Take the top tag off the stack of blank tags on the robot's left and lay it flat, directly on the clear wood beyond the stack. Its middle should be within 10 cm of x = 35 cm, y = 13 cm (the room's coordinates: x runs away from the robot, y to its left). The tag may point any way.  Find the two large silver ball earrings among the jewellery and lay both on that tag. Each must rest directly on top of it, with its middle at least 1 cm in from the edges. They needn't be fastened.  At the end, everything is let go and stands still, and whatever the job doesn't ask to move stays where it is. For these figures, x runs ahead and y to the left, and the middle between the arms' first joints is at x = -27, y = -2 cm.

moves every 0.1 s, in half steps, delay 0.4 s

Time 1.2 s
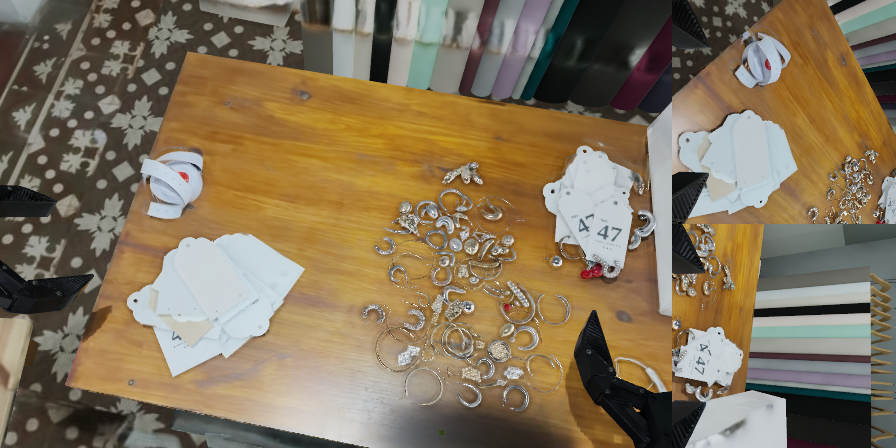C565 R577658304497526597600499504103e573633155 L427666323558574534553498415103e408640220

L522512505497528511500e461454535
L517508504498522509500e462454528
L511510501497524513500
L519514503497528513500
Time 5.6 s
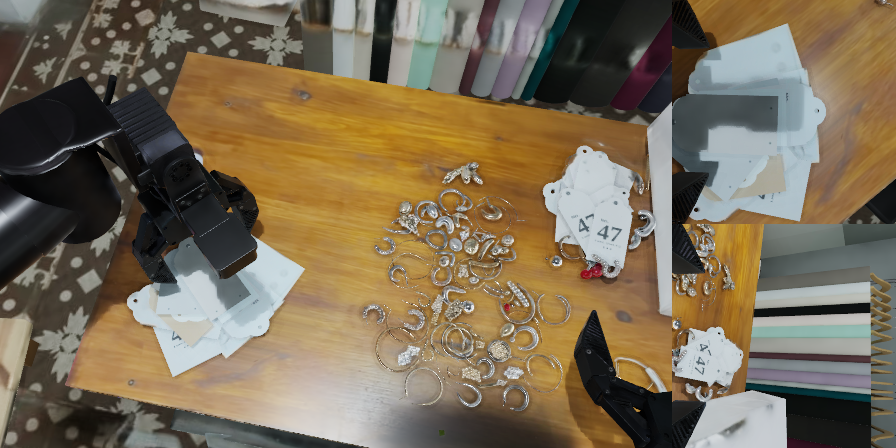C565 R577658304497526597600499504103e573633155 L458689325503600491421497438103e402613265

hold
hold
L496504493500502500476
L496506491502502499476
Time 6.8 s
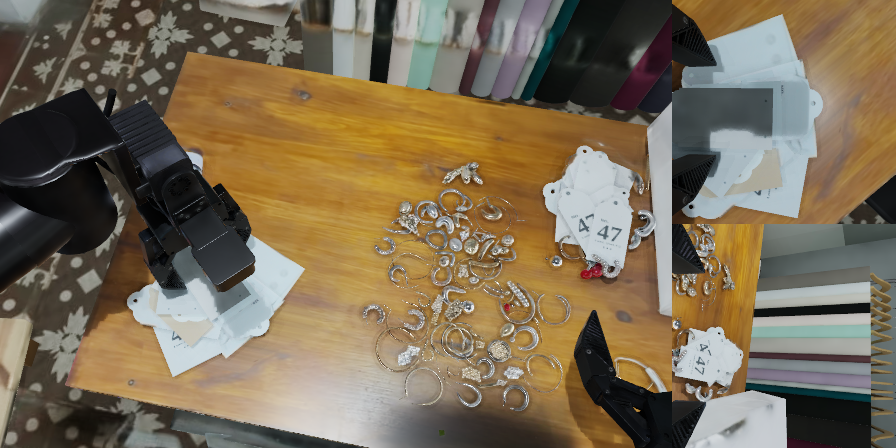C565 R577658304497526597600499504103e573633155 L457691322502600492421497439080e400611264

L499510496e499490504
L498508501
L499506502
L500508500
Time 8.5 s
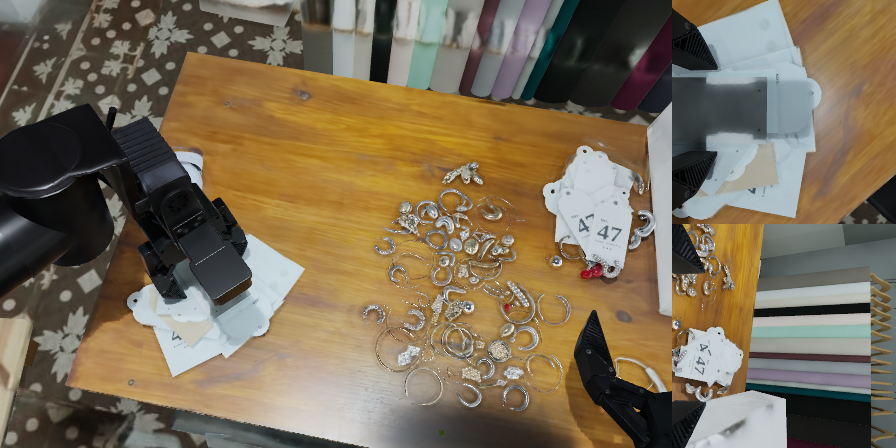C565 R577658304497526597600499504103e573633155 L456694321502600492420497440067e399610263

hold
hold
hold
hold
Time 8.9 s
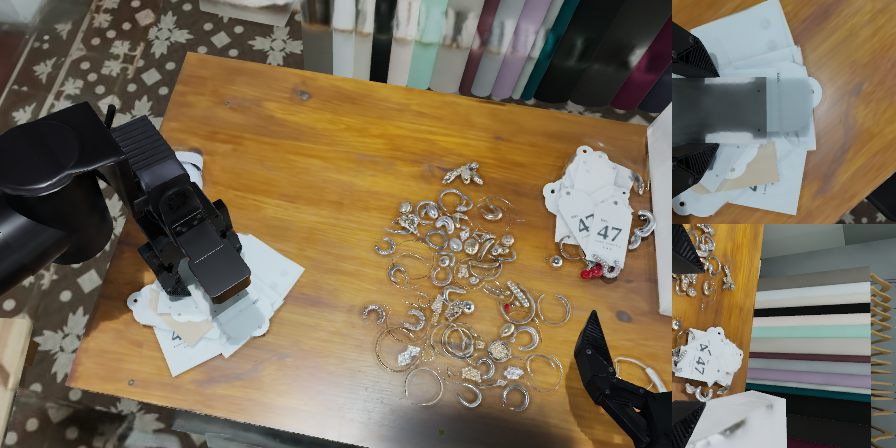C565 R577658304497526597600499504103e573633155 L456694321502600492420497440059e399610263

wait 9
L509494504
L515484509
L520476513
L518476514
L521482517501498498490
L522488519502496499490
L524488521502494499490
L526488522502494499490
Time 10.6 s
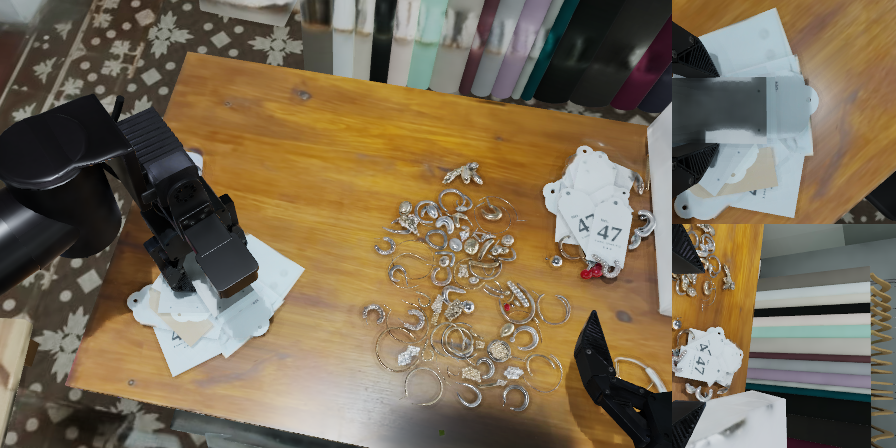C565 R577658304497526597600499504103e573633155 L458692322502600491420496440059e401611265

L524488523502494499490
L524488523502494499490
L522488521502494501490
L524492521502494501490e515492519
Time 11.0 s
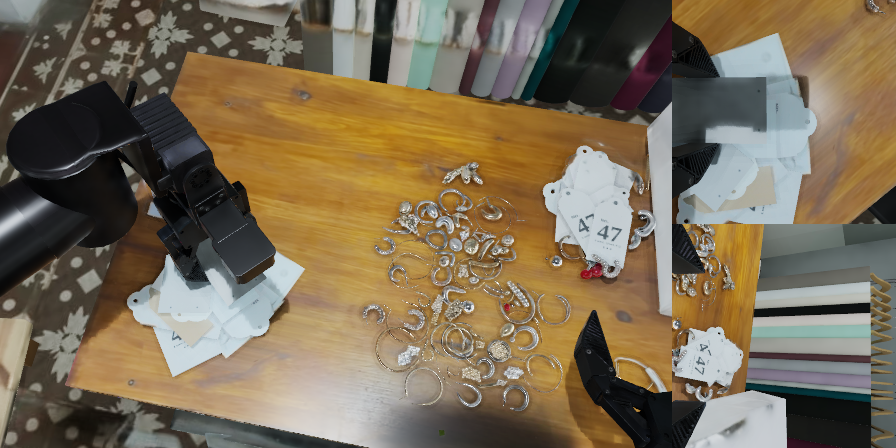C565 R577658304497526597600499504103e573633155 L462690325502600492422497438059e403611267

L526494520e516490521
L524492521502496499490
L526492522504494499490
L526496520502494499490
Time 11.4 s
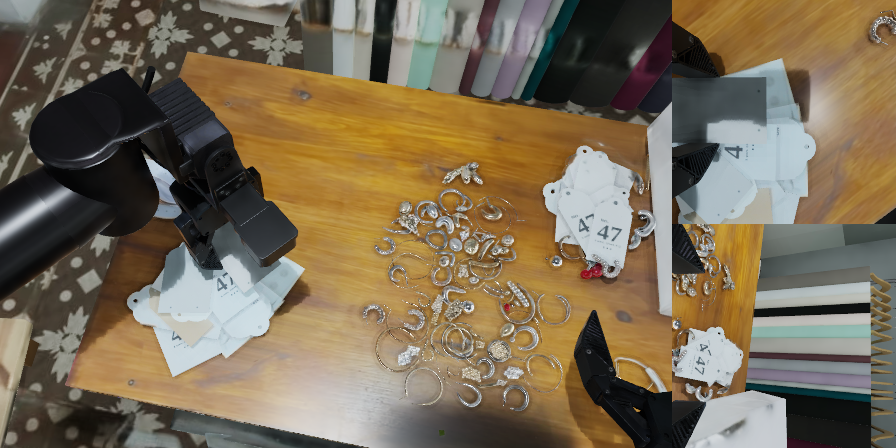C565 R577658304497526597600499504103e573633155 L467688329502600493425497434059e407612270

L526496520502494501490
L524496521502494501490
L520496513
L518498514500496500490e515490517
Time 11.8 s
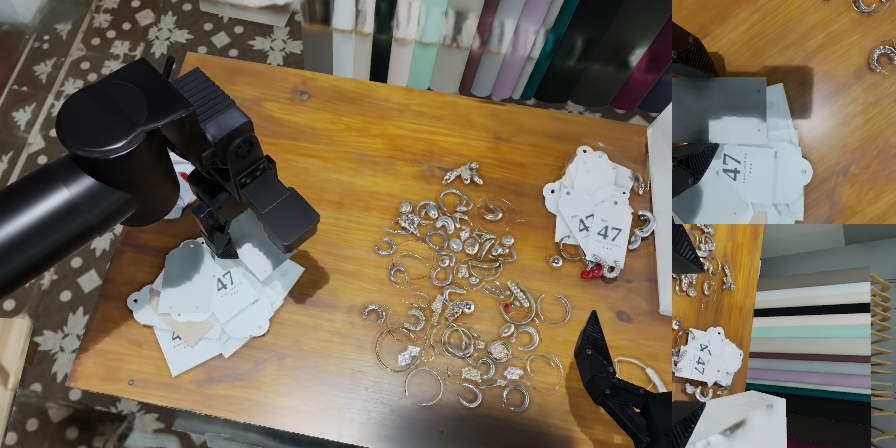C565 R577658304497526597600499504103e573633155 L472687333502600495427498432059e411612274

L519498518500494500490e517488518
L523496523502494501490
L526496522502494501490
L528498520502496499490
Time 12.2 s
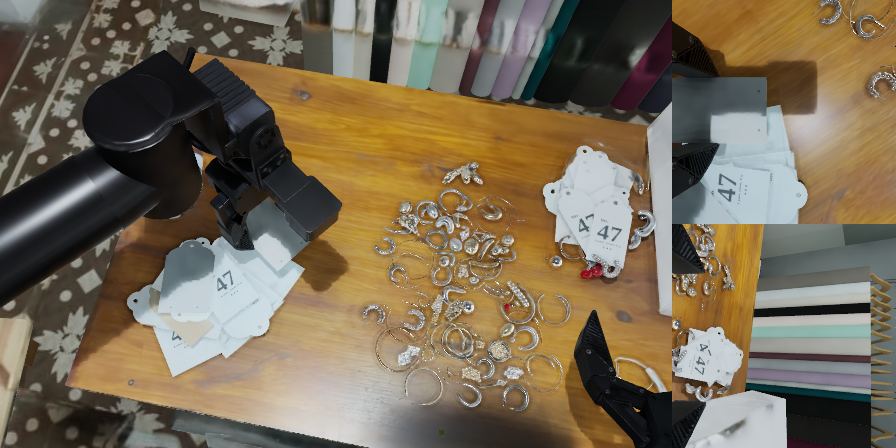C565 R577658304497526597600499504103e573633155 L476688336502600495429498429059e415612277

L526498520502494499490
L524500521502494501490
L518500514
L518500514502496499490
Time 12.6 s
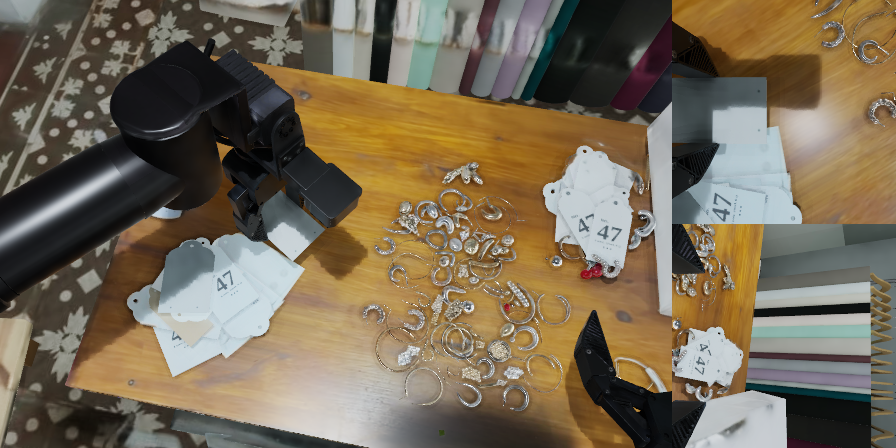C565 R577658304497526597600499504103e573633155 L481688339502600496432498427059e419612280

L519502518502494499490
L526504520502494501490e527490518
L526504520502494501490e530488519
L526500520
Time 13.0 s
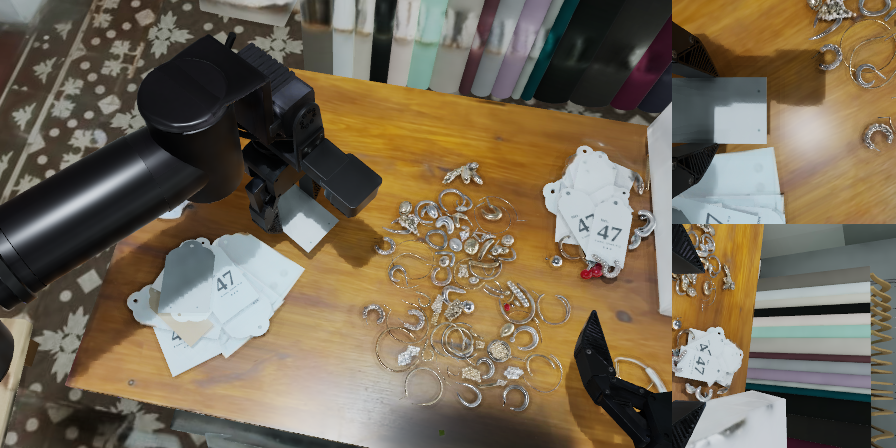C565 R577658304497526597600499504103e573633155 L484688343501600498435499424059e424612282

L524500521500494500490
L525502518500494500490
L520502513
L518504512
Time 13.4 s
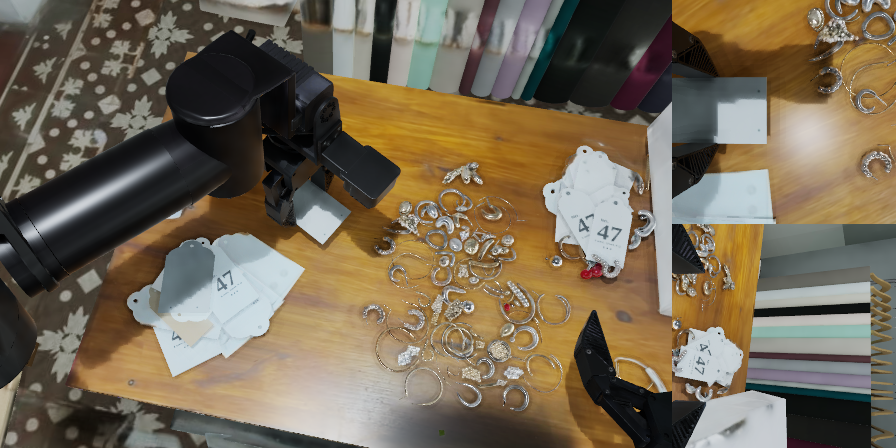C565 R577658304497526597600499504103e573633155 L488689346501600499437499422059e428611284

L514506513502498499490
L516506512
L513506511
L513506509501498502490
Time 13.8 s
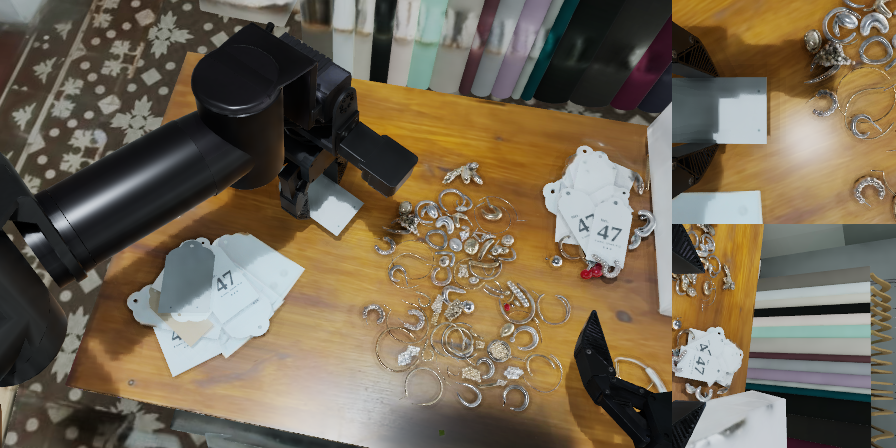C565 R577658304497526597600499504103e573633155 L492691349501600499440499420059e434612286

L511504510
L511504510
L509504510
L510502506
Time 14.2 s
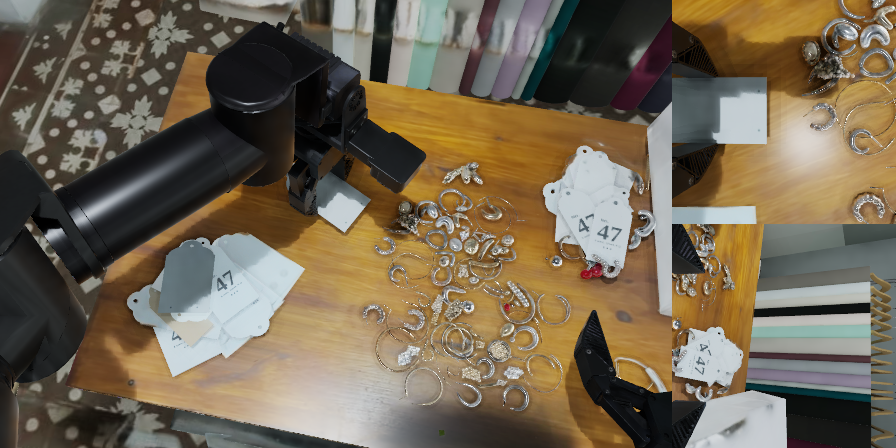C565 R577658304497526597600499504103e573633155 L494692351501600499440500420059e437612287

L510502506
L506500507
L503502505
L503504505
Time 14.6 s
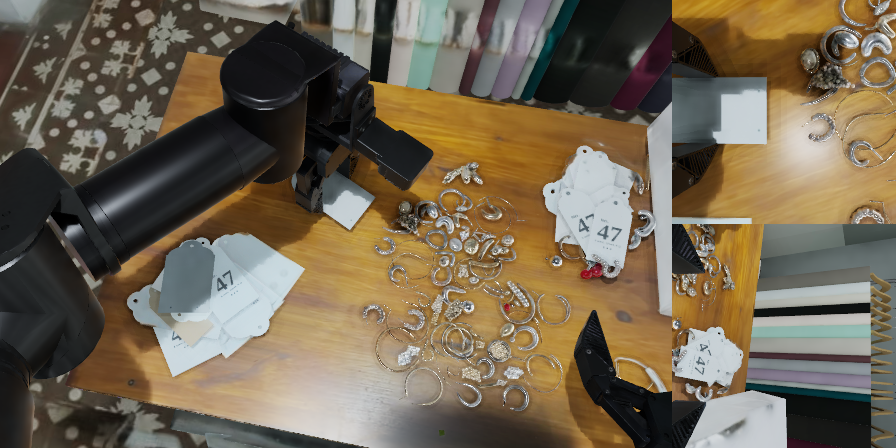C565 R577658304497526597600499504103e573633155 L496694352500600499441499419059e441612288

L505506503
L505506503
L505508503
L503508503
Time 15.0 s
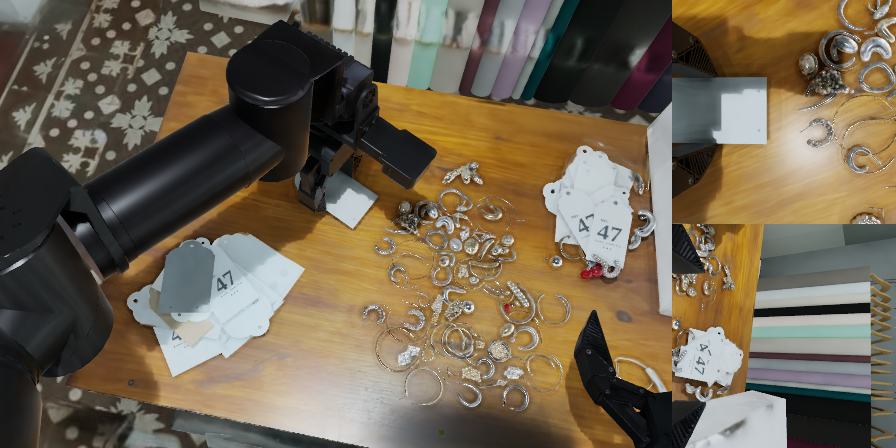C565 R577658304497526597600499504103e573633155 L497695353500600499441499419059e443612288

L504508501
L504508501
L502506501
hold
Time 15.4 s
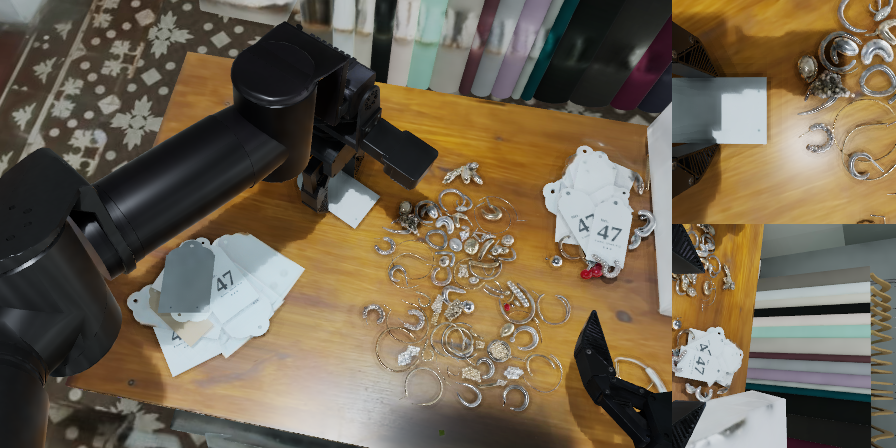C565 R577658304497526597600499504103e573633155 L498696354500600499441500419059e444612288

hold
hold
hold
L500500500500498500521
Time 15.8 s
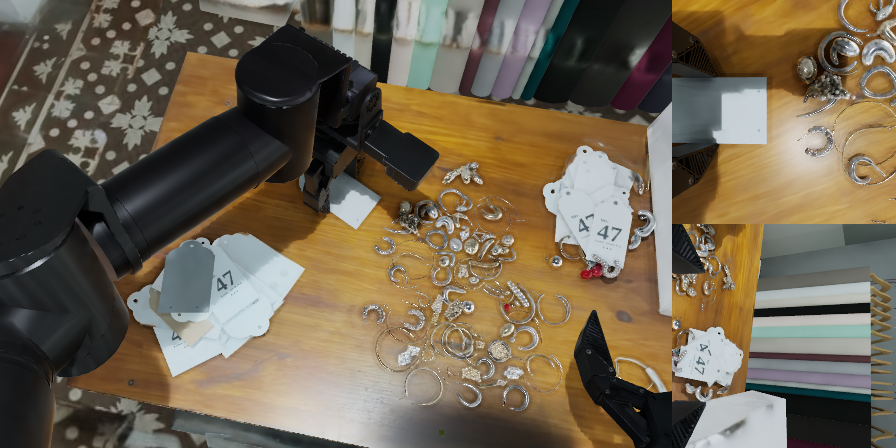C565 R577658304497526597600499504103e573633155 L498697354500600499441500419059e445612288

L500498500500498500521
L502498499500500500517
L502498499500500500507
hold
hold
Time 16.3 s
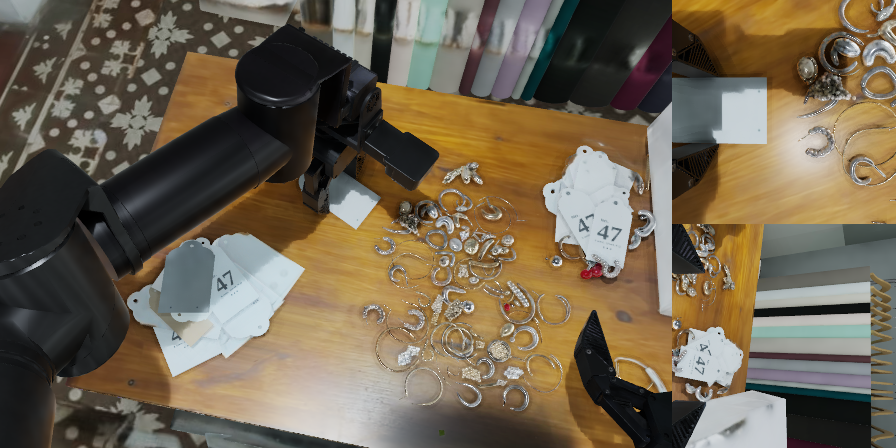C565 R577658304497526597600499504103e573633155 L498697354500600499441500419066e445612288

hold
R498510507494502500460 L498490501
R493518514487502499460 L498482499
R489514521488502501460e543520532 L494478502
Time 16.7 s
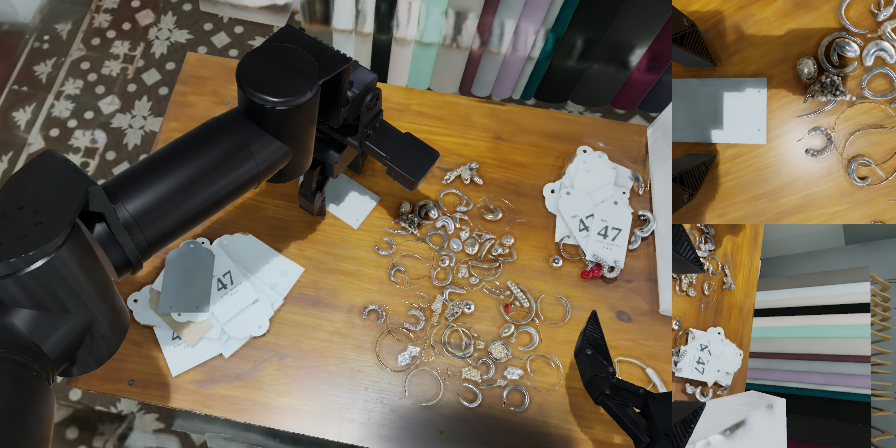C565 R577658304497526597600499504103e573633156 L498697354500600499441500419078e445612288

R490512523490502501460e555520537 L494478502
R489512519489500499460 L495480503
R490510517489502499468 L490478501
R490510519492502500480e528518536 L483474498
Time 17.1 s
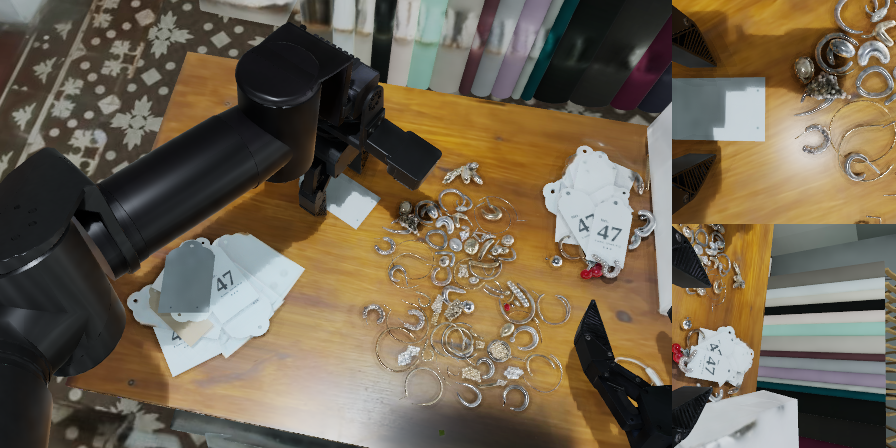C565 R576661306499533594600500501068e575636159 L498695353500600499441499419078e444612288

R490510519492502502492e530516538 L481472499
R494516518489500499500 L481474499
R492516518489502499500 L483474498
R492510517492502500500 L483476498
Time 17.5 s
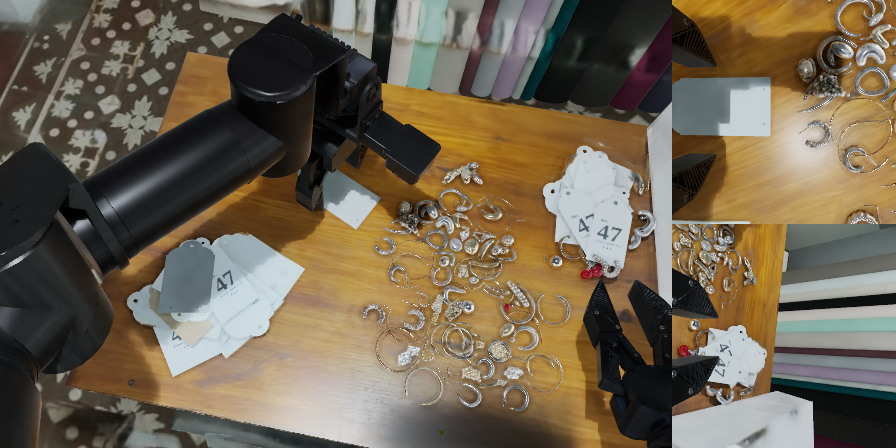C565 R575665309501540591600500499029e581639166 L497691353500600499441499419078e441611288

R491510515492502502500e514516538 L481478497
R496514516490502501500e517514541 L476480496
R496516517489500499500 L472482495
R494512518492502500500 L472482495
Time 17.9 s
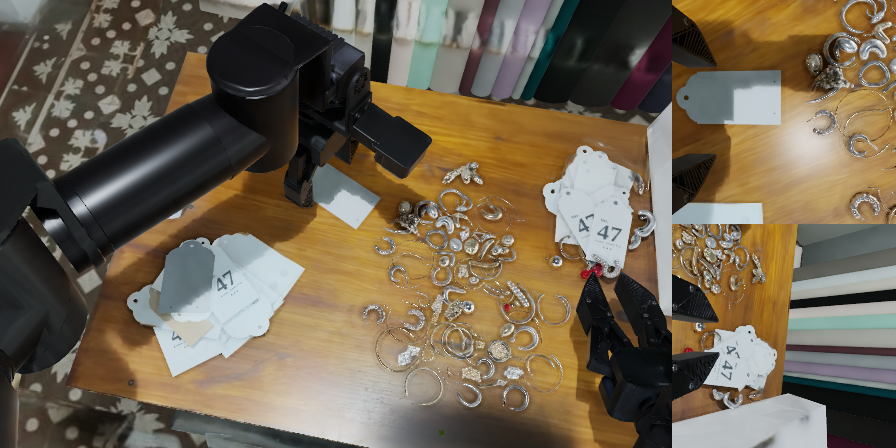C565 R574668312502547588600499498027e584643172 L494686352500600499441499419078e437610288

R494512516492504502500 L474482494
R491514515490502503500e503514543 L474482494
R495510514492502502500e513508536 L479486497e475480498
R500510515494502500500 L476488496e473478499
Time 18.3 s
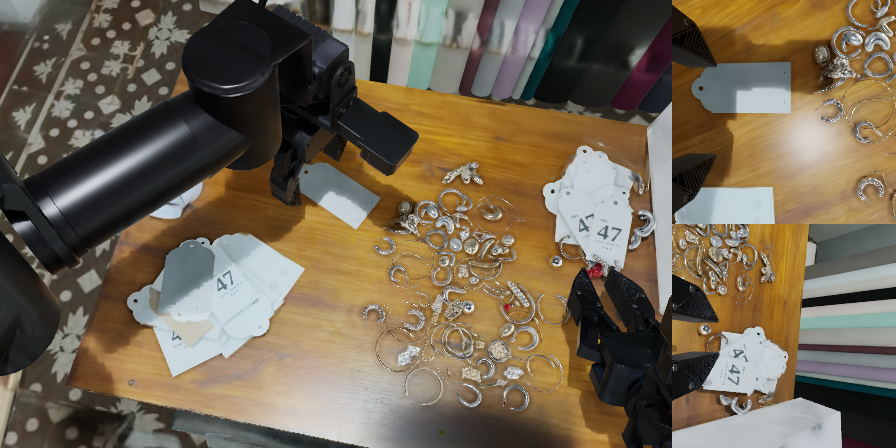C565 R573671314503553585600499497027e585646180 L490683351500600499441499419078e432608287

R497514513492502500500 L472486497
R495516514490502501500 L470486495
R496514516490502501500 L469488493
R496514516490502503500e508506539 L472488495
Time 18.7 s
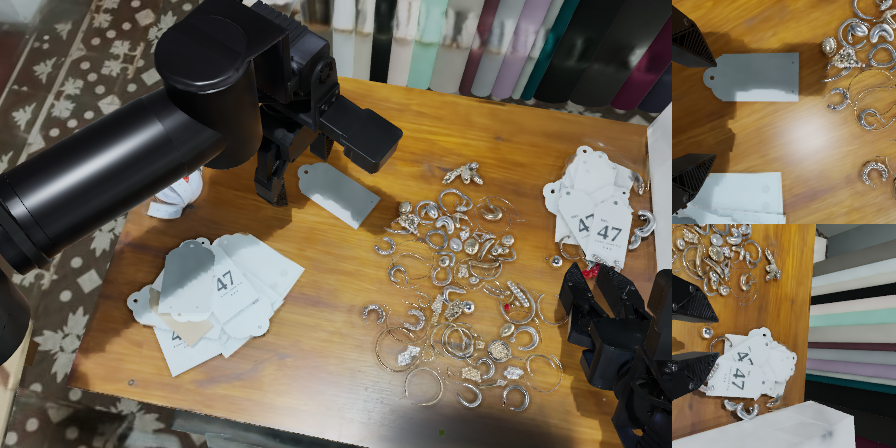C565 R572674317504559581600500495027e584648187 L486680349500600499441499419078e427606286

R496512516492502502500e515502535 L474490494
R505512513493502498500 L478490493
R498506507 L484494496
R498506507496500501500 L486496495e485484498
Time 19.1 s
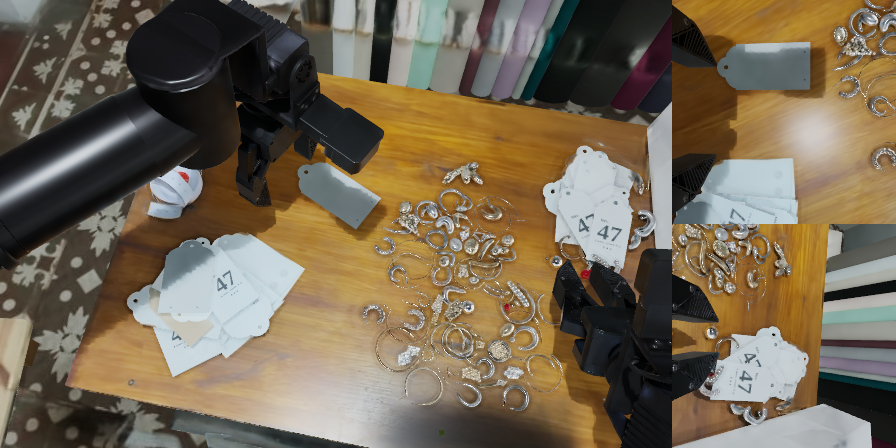C565 R570678319504565576600501493027e582651194 L480677348500600500441500419078e422604285

R497510505494500502500e522496519 L484496494e483482496
R500510506494502502500e528494520 L479492499
R506508509 L481494499
R500508508496500499500 L485496498
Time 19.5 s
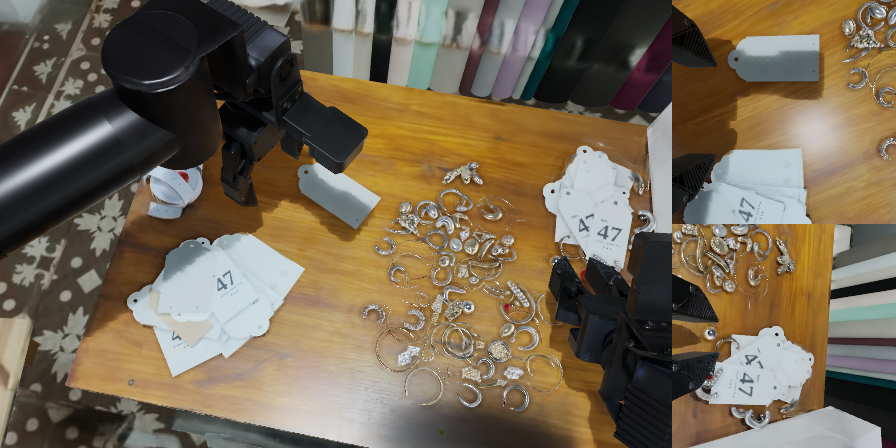C565 R571680320506568573600500493027e584651199 L477676347500600499441500419078e419603283

R500508506 L487496497
R498506507496502501500e523494517 L489496497
R499506504e529492515 L489496497
R503506505496500499500 L489496497
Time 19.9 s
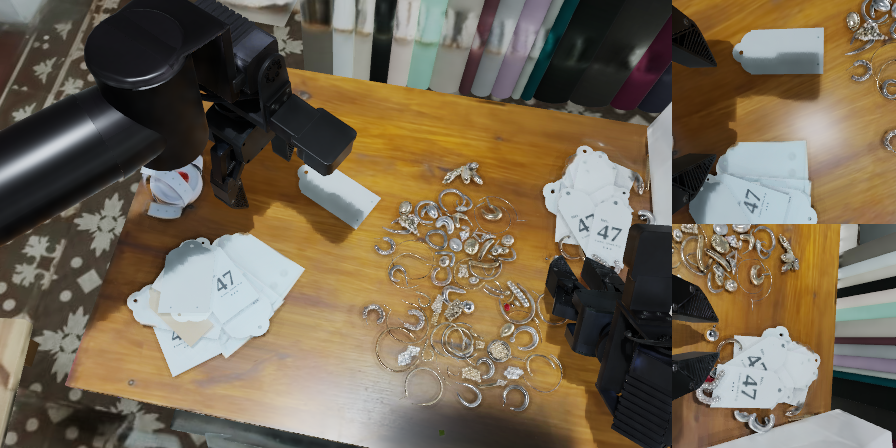C565 R571682321506570571600500492027e587650202 L474675346500600499441499419078e416601283

R499506502 L491496496
R500504506e518494512 L491496496e489484499
R501506504496502501500e521492511 L491498496e489484499
R503508503 L486494502
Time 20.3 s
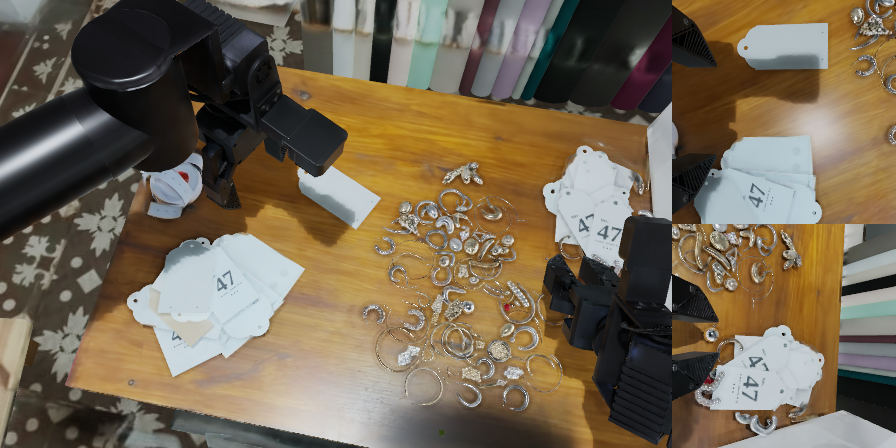C565 R571683322506572569600500491027e590650205 L472675346500600500441500419078e414600282

R502506506 L488496501
R499506504498500499500 L489498499
R499506504496500499500 L491498496
R497504505e514494515 L491496496
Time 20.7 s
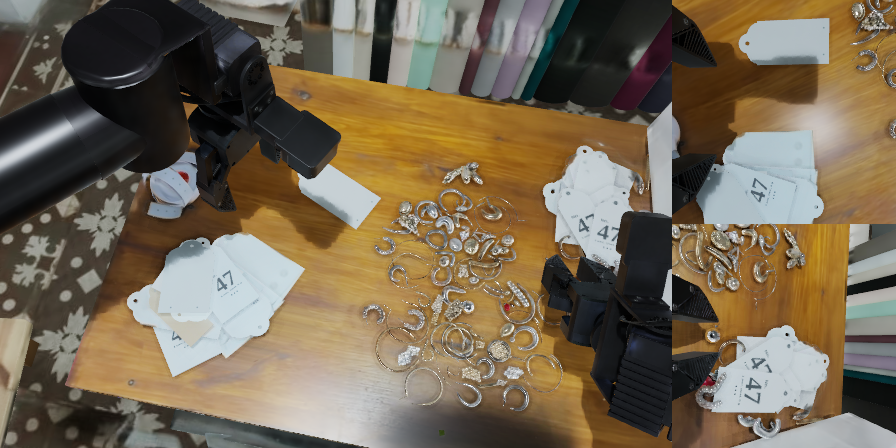C565 R571685323506574567600500490027e592649207 L471674345500600499441499419078e413599281

R499502502e521492509 L493498498
hold
hold
hold
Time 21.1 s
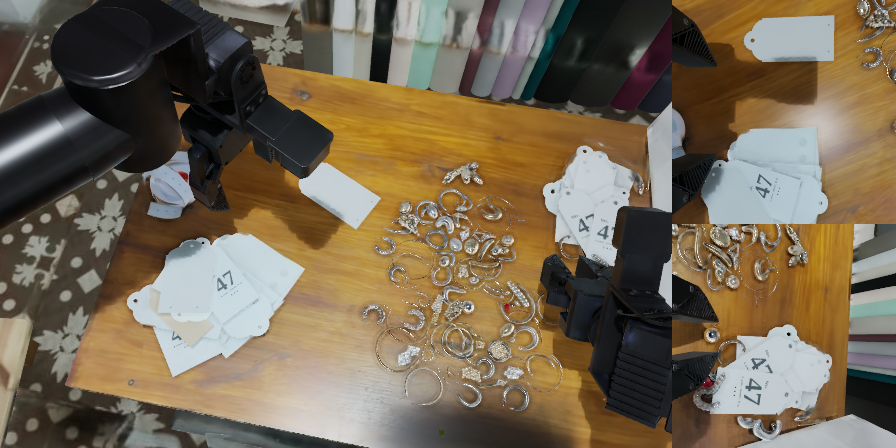C565 R571686323507575566600500490027e592649209 L469674345500600499441499419078e412598281

hold
hold
hold
R501510510
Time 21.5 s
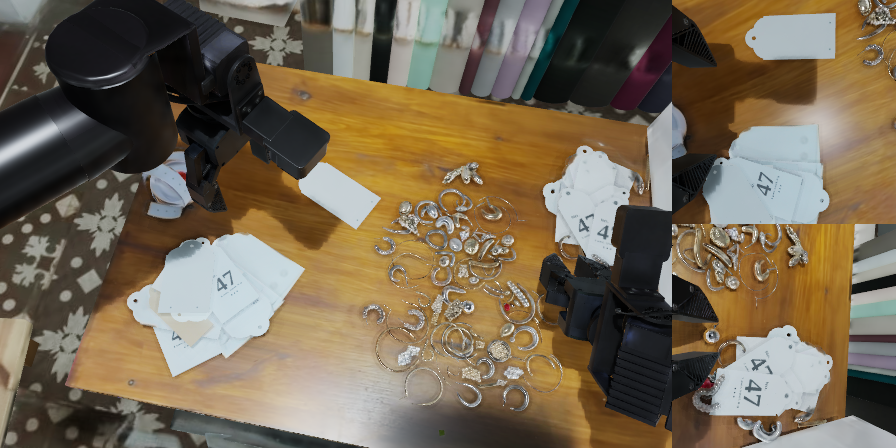C565 R571686324507575565600500490027e594648210 L468674345500600499441499419078e411598280

R501520518
R501520518
R500516515
R501510512
R502510508
R502512508
R500514506
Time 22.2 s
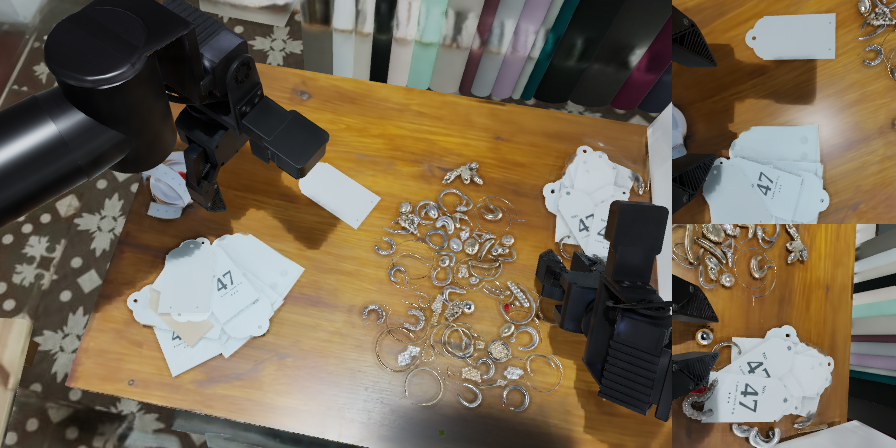C565 R571689327507575565600500490027e594648211 L468673345500600499441499419078e411598280

R500514506
R501510504
R501504502
hold
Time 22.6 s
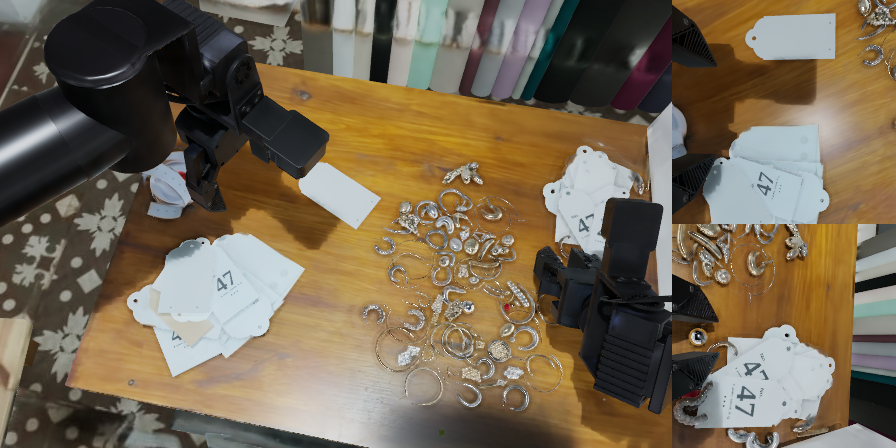C565 R571692328507575565600500490027e595648212 L468673345500600499441499419078e411598280

hold
hold
hold
R500500500498500501480
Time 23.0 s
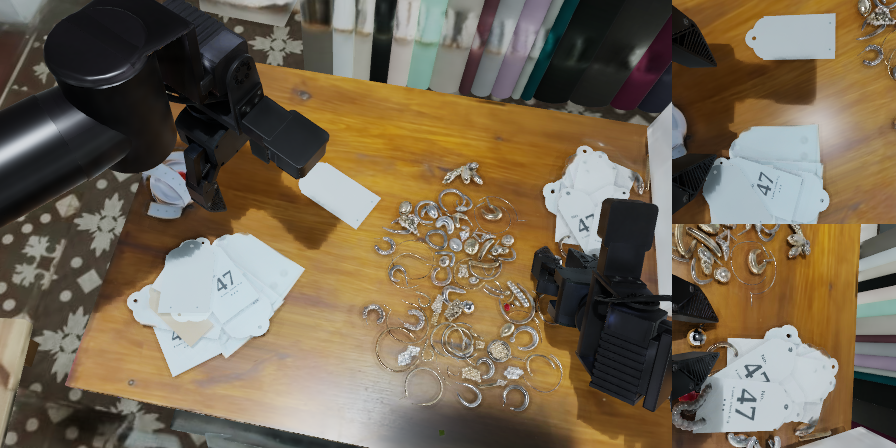C565 R571693329507575565600500490027e595648213 L468673345500600499441499419078e411598280

R500500500498500501480
R501498502500502500486
R502500499500502500493
R500500500500500500493
R500500500500500500493
hold
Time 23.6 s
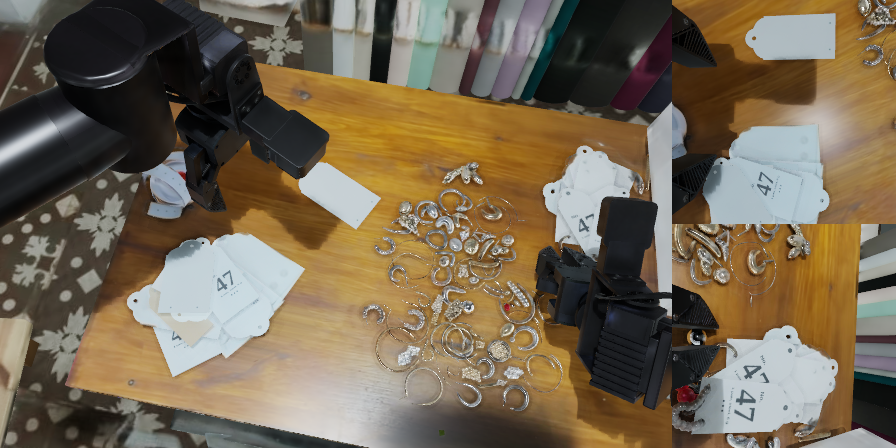C565 R571693329507576565600500490015e594648213 L468673345500600499441500419078e411598280

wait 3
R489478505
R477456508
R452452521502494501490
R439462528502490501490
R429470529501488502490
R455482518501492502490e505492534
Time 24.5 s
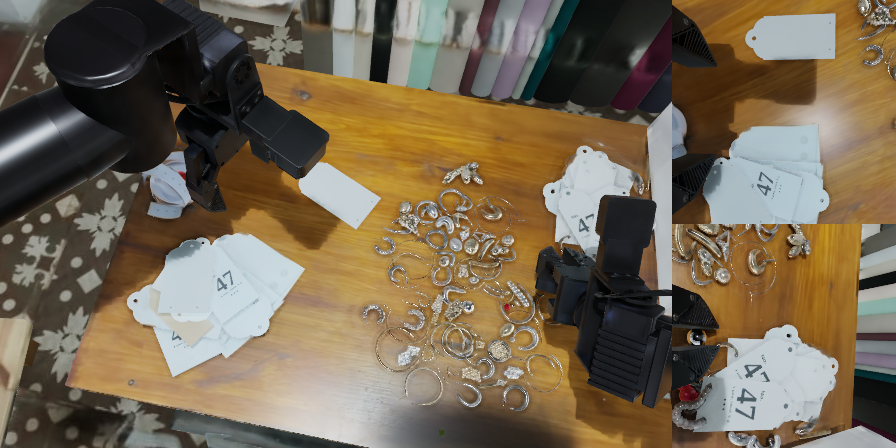C565 R570691329508576564599499490015e593648215 L468673345500600499441500419078e411598280

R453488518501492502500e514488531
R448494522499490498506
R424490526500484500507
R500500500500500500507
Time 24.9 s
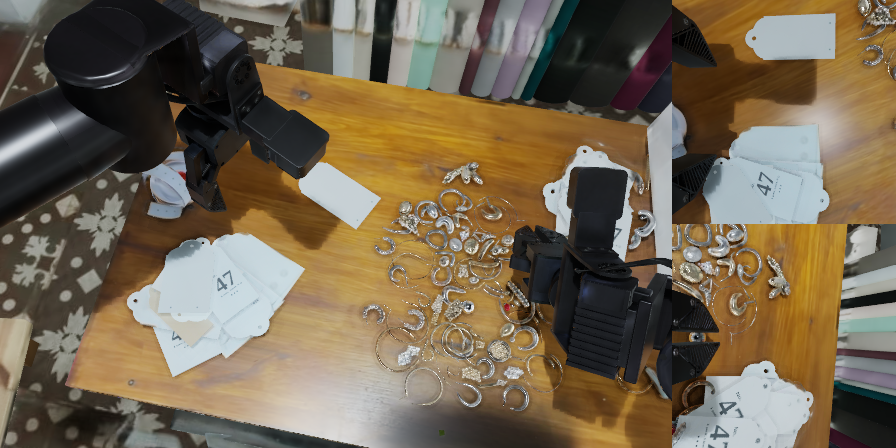C565 R559684333503576565600500495005e588649222 L468673345500600499441500419078e411598280

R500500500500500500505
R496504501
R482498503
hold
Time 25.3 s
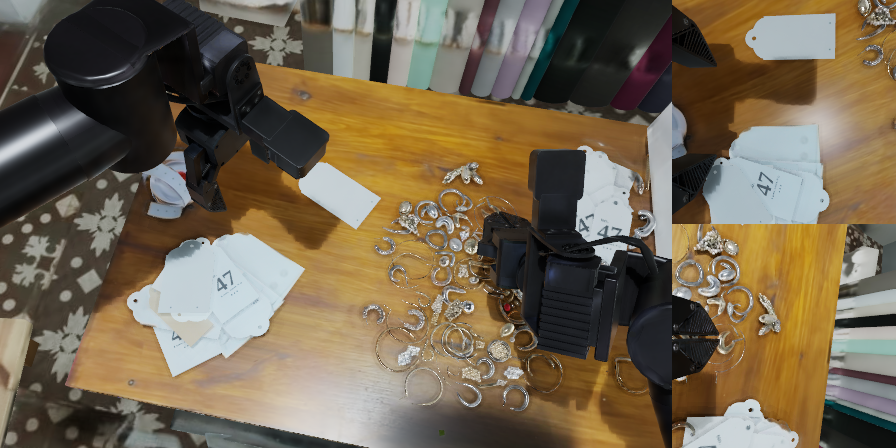C565 R550683337499576565600500501002e587647229 L468673345500600499441500419078e411598280

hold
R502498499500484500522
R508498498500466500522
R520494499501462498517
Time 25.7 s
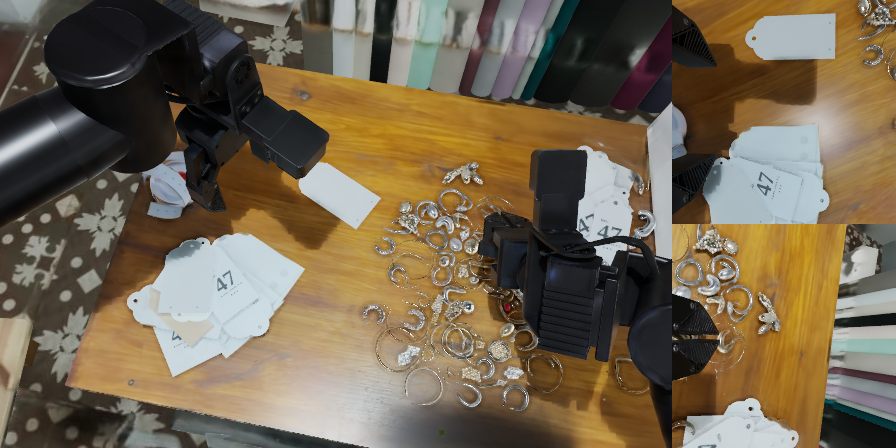C565 R550683337499576565600500501003e588647228 L468673345500600499441500419078e411598280

R523494500501462496507
R520496499501462496500
R522496498501462496500
R520496497501462498500
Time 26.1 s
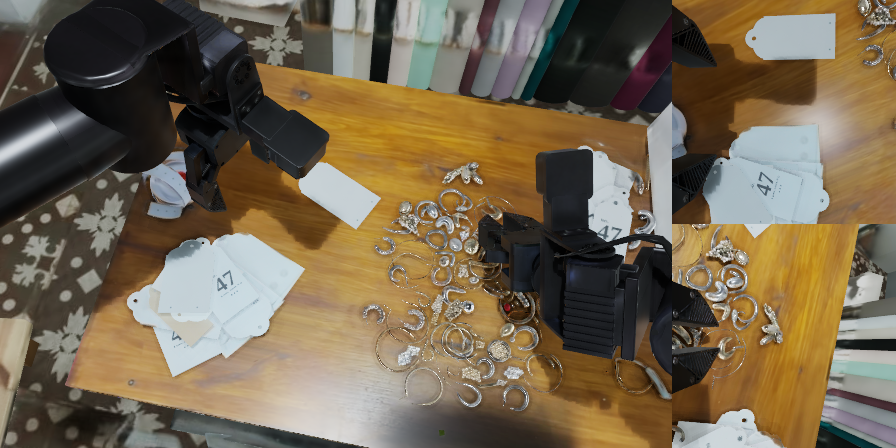C565 R550683336488576564599502516021e596643229 L468673345500600499441500419078e411598280

R520498499501462498500
R522502498501464498500
R520502497499464498500
R520504497499462496500
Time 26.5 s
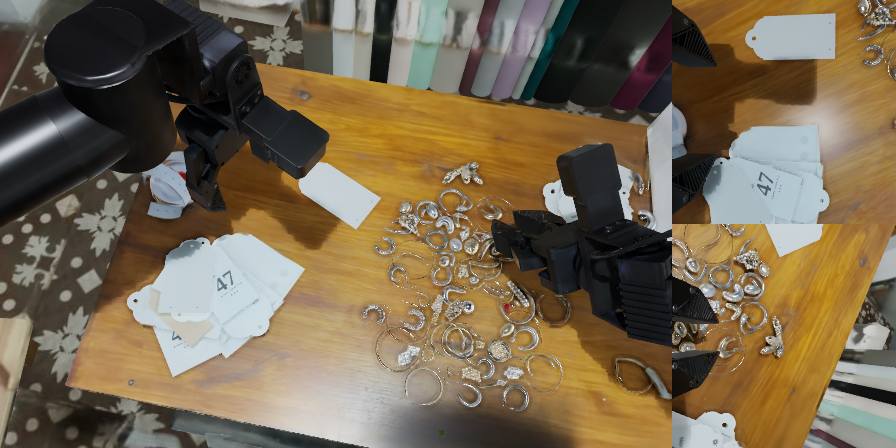C565 R552682335468576557588502547024e613631231 L468673345500600499441500419078e411598280

R520504499501462498500
R518506499501462498500
R520508497499464498500
R518506497499464498500
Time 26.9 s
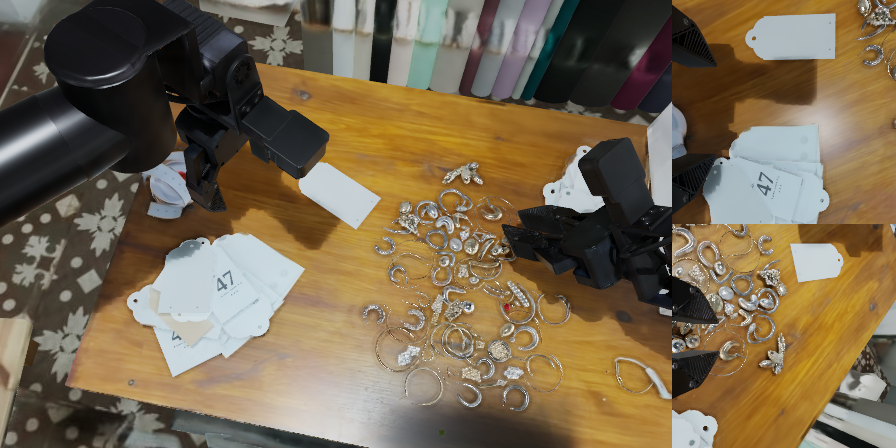C565 R555682334454576547572501569024e622621233 L468673345500600499441500419078e411598280

R520508499499464498500
R518508499499462498500
R516508500500462500500
R513508501500464500500
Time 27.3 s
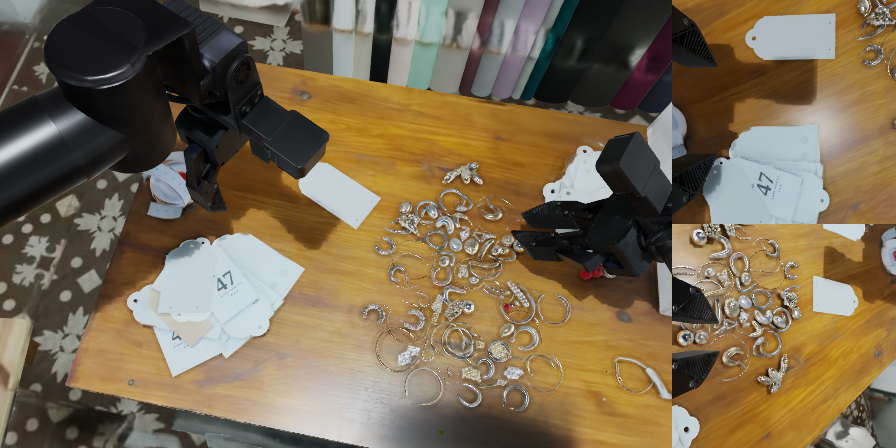C565 R557683333444576534553501585024e625615236 L468673345500600499441500419078e411598280

R515510500500464500500
R507504502502478499500
R509506504502480499500
R510506497500468500500
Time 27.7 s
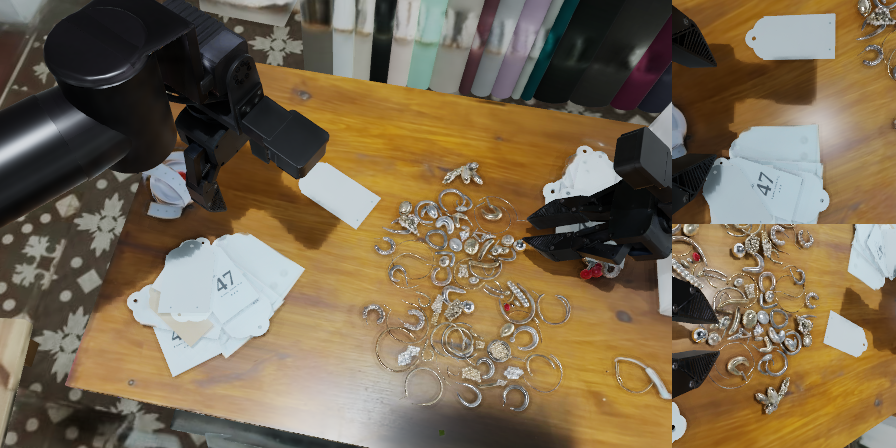C565 R561684332437576517527501596024e623613240 L468673345500600499441500419078e411598280

R508506500500480500500
R503502505
hold
hold
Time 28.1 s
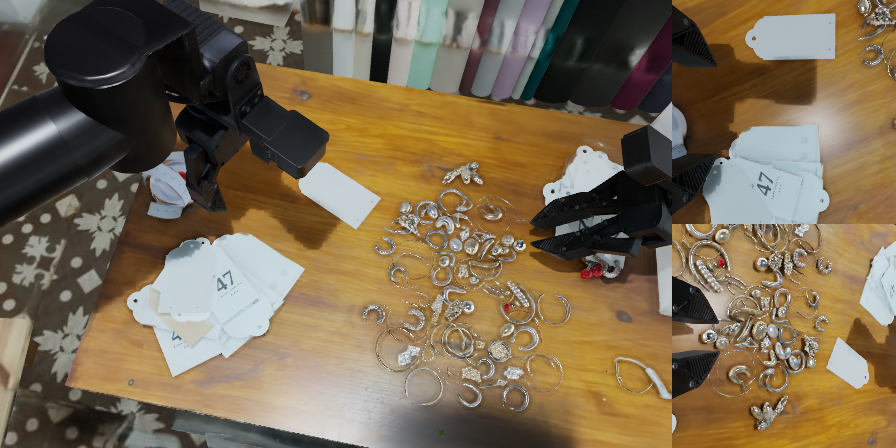C565 R563685331435576504507500600024e620614246 L468673345500600499441500419078e411598280

hold
hold
R488510501500502508500
R478518502500506516500
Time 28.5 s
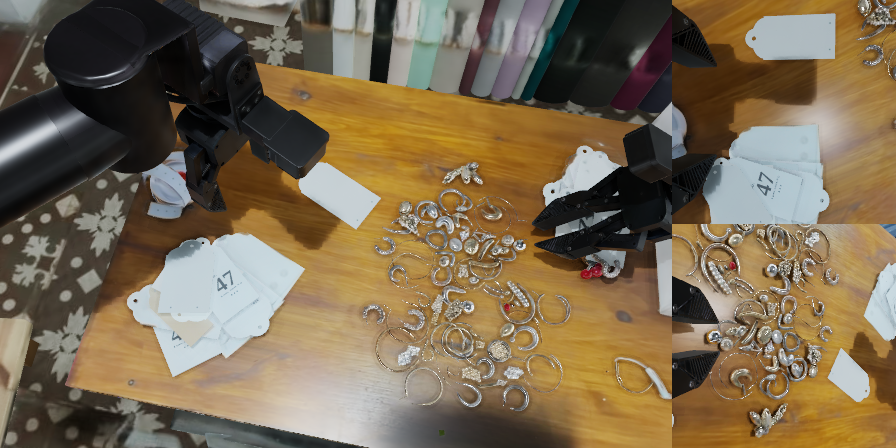C565 R563686332435576501501500600024e617615248 L468673345500600499441500419078e411598280

R477522498498506517500
R483518498499506513500
R490510501500504508500
R493510498
R494510500
R492512500501500504500
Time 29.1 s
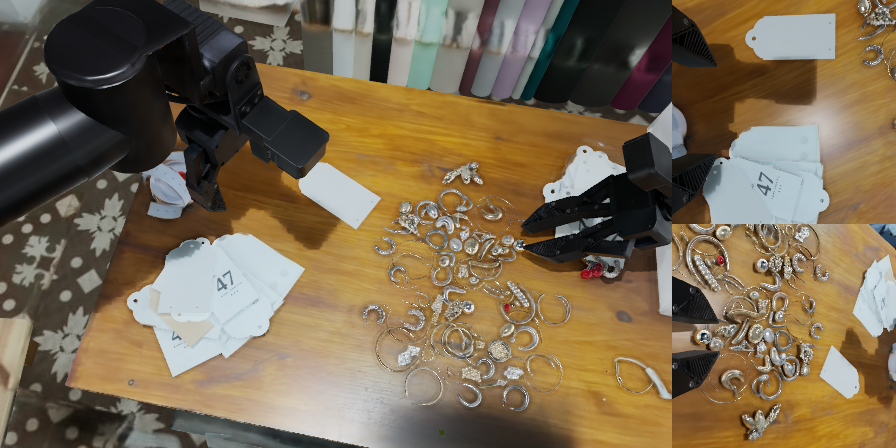C565 R559689332428569504505500600024e615617248 L468673345500600499441500419078e411598280

R492514500
R494516500499502502500
R496508501
hold
